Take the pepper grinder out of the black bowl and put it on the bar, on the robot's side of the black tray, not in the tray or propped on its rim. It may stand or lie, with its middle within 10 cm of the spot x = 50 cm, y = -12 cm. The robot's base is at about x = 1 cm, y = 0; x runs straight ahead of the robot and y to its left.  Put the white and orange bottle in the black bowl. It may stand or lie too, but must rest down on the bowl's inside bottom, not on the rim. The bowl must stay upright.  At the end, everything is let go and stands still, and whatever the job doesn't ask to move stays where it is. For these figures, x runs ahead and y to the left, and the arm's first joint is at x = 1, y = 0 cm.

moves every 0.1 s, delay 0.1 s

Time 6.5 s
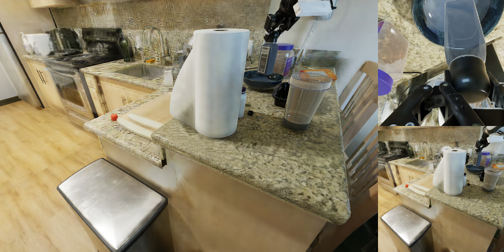C531 R587520458483585549405499468046e636473313

R501495498
R501498498
R501500498
R501502498
R501502499
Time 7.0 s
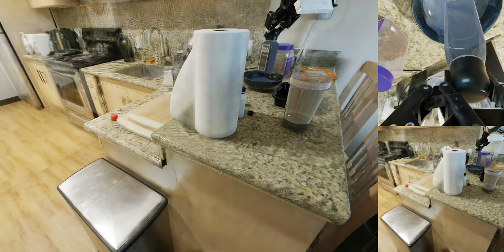C531 R587518458483585550405499468046e636472312

R500502499
hold
hold
hold
hold
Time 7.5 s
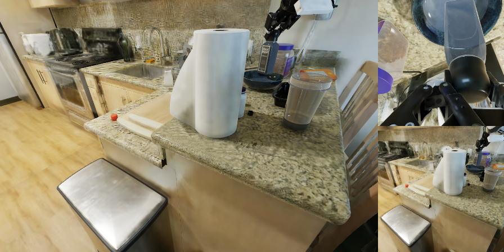C531 R587519457483585549405500468046e636472312

hold
hold
hold
hold
R505497490
R508495479500499500490
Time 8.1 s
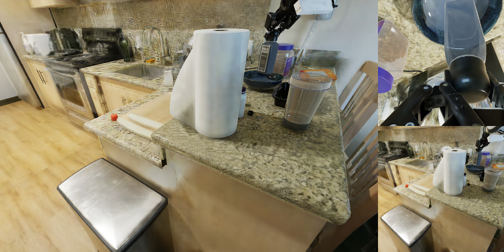C531 R587519457483585550405500468046e637470309

R517491454500498500490
R524488432500497500490
R531487413499495500490
R535488400499493499490
R537490394499492500490
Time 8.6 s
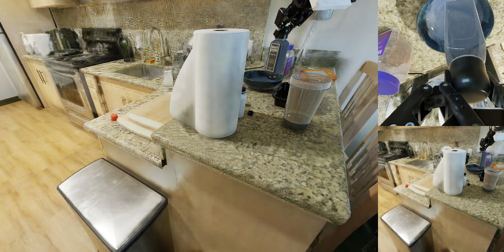C531 R593515443483584551405501467046e641461296

R536492392499492501490
R535495393499492501490
R534496395500492501490
R531499401501492501490
R528500406501492502490
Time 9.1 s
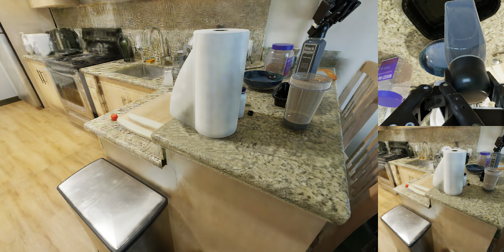C531 R605512407481586548408501460046e653451263

R522505418501493502490
R516509429501494502490
R508515444501494502490
R502518457501495502490
R495525472501495502490
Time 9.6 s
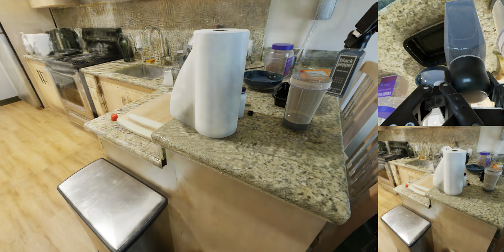C531 R613517380478586547410502456046e662454237

R492531483501496502490
R491536493501496502490
R492538499501497502490
R493531503501497502490
R494525506501497502490
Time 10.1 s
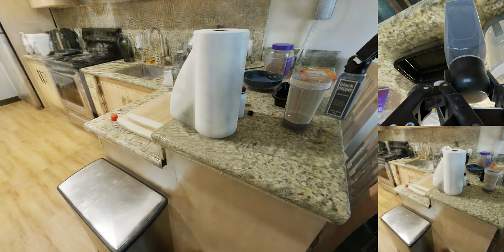C531 R612532372477586546411501454046e665455233

R494516508501498502490
R494510509501498502490
R494503510
R495503508
R495503507499498501532
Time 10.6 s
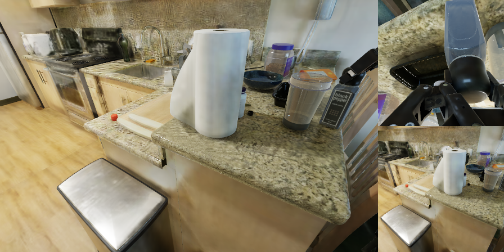C531 R612538372476585548411501454046e664455235

R496502507499498501532
R496502507499498501532
R496501507499498501524
R496500507499498501514
R496498507500499500505
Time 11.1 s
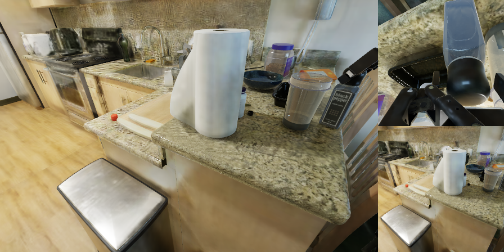C531 R612539372475585547412500452079e664454236

R497496506
R498497504
R499498501
hold
hold
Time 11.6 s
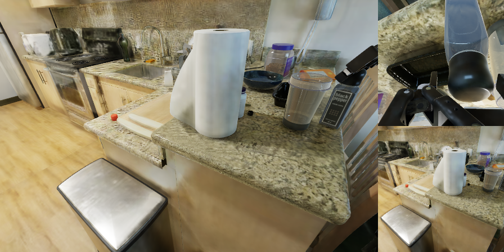C531 R611538374475585547412500452078e663454238

R500500498
R500500498
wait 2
R501500498
R502500499
R502500499
R502500499
R502500499
R502500499
R502500499
R502500499
R502500499
R501500499
R501500498
hold
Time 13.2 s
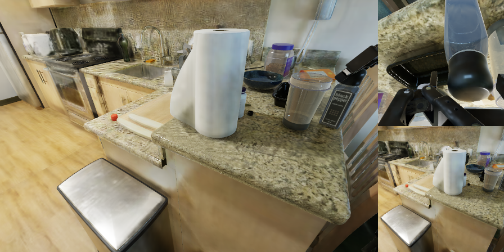C531 R611538374475585547412501452078e663454237

hold
hold
hold
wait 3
R499489501
R499478502
